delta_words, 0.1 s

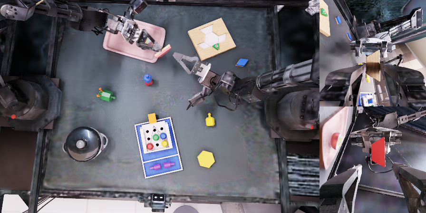R 55 583 252, -89 -1 45, -15 -94 -31, 49. L -1 580 276, 89 -1 -46, -16 -94 -30, 25. Camera 708, 0 99 15, 100 0 0

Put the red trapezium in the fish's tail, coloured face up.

R right 1 down 1 near 1 tipaway 0 open 1 L left 1 down 3 tipaway 0 close 10
